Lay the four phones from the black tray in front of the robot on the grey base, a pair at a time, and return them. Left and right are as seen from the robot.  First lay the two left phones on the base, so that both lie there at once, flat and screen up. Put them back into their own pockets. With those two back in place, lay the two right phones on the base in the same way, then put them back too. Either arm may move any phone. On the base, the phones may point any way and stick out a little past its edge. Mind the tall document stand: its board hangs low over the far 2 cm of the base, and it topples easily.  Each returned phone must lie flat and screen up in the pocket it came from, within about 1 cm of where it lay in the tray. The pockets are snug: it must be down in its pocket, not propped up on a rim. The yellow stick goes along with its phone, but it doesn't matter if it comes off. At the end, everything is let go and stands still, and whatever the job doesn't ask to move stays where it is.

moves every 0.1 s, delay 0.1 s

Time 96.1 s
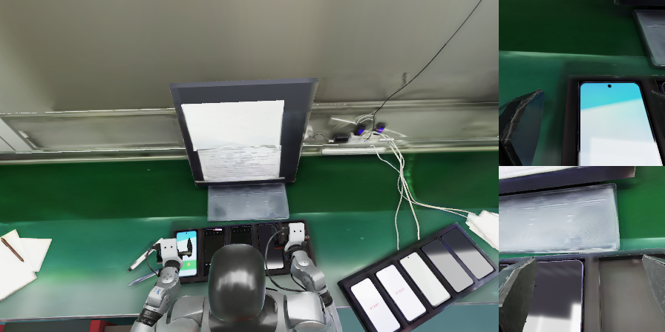C556 R527750354482544588598516512080e554739275 L435751347492542590600504507079e426726260

R477512488493500495500e500501508
R479511487494500495500e500500507
R482509486495500495500e500500506
R484507487496500495500e500501507
R486505488496499495500e499501506
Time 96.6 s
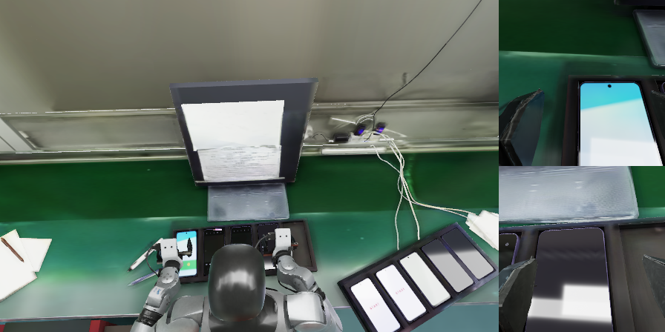C556 R520757349489555583599507508080e554739278 L435751347492542590600504507079e426726260

R488504489497499495500e499501506
R490503490498499496500e499501505
R491501492499499497500e500500505
R493499496500499498500e499500505
R493497498e499501504
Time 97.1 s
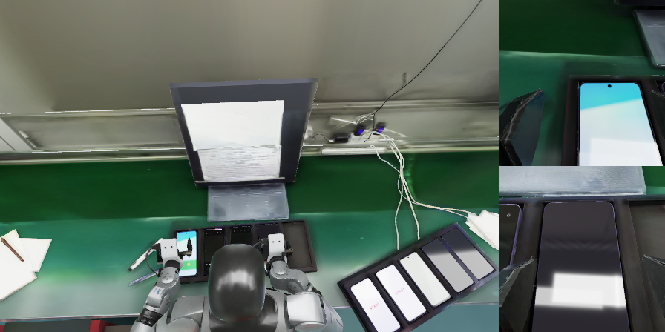C556 R517760344494560580600500508080e554739279 L435751347492542590600504507079e426726260

R495496500e498501503
R495496501
R496495501
R496495501
R496495501
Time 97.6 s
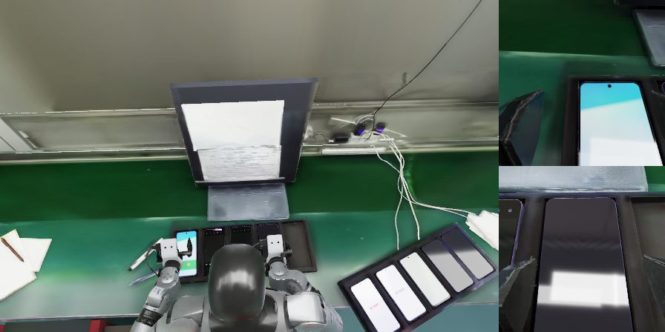C556 R517760343494561579600499508080e554739279 L435751347492542590600504507079e426726260

R497497501
R498498501
R499499501
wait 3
R500503500
R500506499
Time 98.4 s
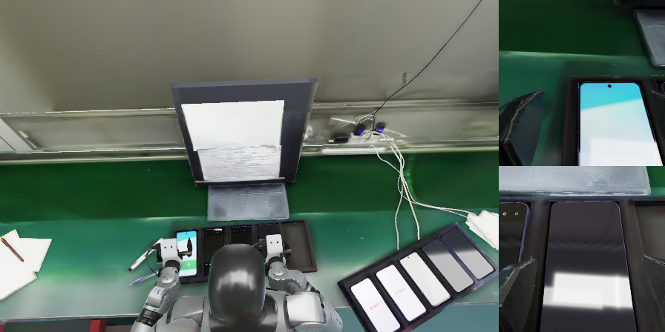C556 R516759344493560580600500509080e554739279 L435751347492542590600504507079e426726260

R500508498
R500508498
R500508499
R501508498
R501506498
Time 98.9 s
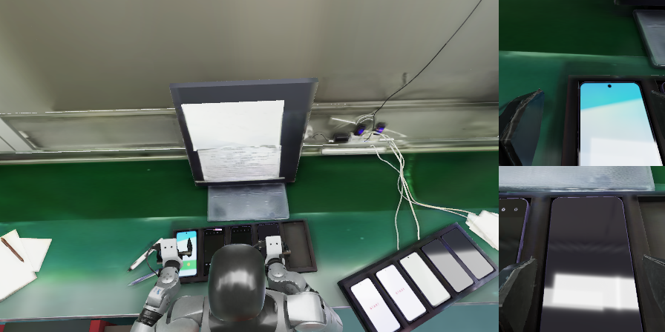C556 R515761343493559580600500509080e554739278 L435751347492542590600504507079e426726260

R501505499
R501506499
R501505499
R501504499
R501503499
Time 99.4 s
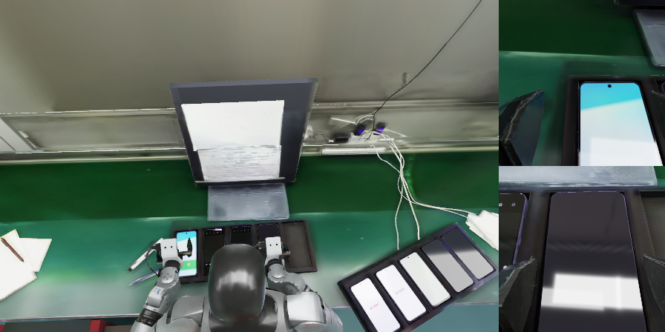C556 R515763343493559580600500509080e554739278 L435751347492542590600504507079e426726260

R501502499
R501502499
R501502499
R501502499
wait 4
R500501500499499499500
hold
R500502500
